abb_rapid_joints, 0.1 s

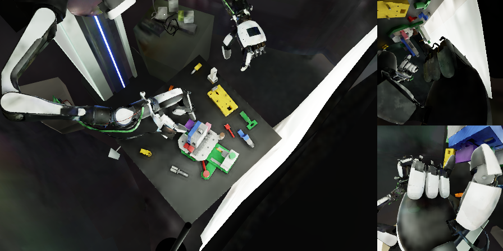R joints -21 -59 56 -84 28 -62, 466 -49 157, 48 8 -87, 13 -99 -2, 30, tips 37 102 70, 39 46 75, 22 74 5, 36 74 -9, 47 74 -25. L joints 71 -34 53 -15 -63 30, 419 240 146, 8 -88 -46, 98 -2 21, 59, tips 43 -115 77, 41 -29 81, 28 -73 16, 41 -70 3, 56 -67 -11. Camera 691 -271 1244, -19 19 -96, 70 71 0
T_ROB_R: MoveAbsJ [-20.5,-59.2,56.0,-83.7,28.3,-62.5], vmax, fine, tool0;
T_ROB_R: g_MoveTo 30.0;
T_ROB_R: Set_thumb [36.6,101.5,69.5];
T_ROB_R: Set_index [39.4,45.6,75.0];
T_ROB_R: Set_middle [21.7,74.2,4.8];
T_ROB_R: Set_ring [36.2,73.7,-9.3];
T_ROB_R: Set_little [47.1,74.0,-25.0];
T_ROB_L: MoveAbsJ [71.2,-33.7,53.2,-15.4,-62.8,30.4], vmax, fine, tool0;
T_ROB_L: g_MoveTo 59.3;
T_ROB_L: Set_thumb [42.8,-114.8,77.0];
T_ROB_L: Set_index [41.4,-29.5,80.6];
T_ROB_L: Set_middle [27.9,-72.7,16.4];
T_ROB_L: Set_ring [41.3,-70.2,2.7];
T_ROB_L: Set_little [55.8,-67.4,-11.5];

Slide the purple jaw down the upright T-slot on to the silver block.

T_ROB_R: MoveAbsJ [-20.4,-58.6,55.6,-84.2,28.0,-62.1], vmax, fine, tool0;
T_ROB_R: g_MoveTo 0.0;
T_ROB_R: Set_thumb [36.6,101.6,69.5];
T_ROB_R: Set_index [39.4,45.5,75.0];
T_ROB_L: g_MoveTo 62.3;
T_ROB_L: Set_thumb [42.9,-114.1,77.0];
T_ROB_L: Set_index [41.4,-29.9,80.6];
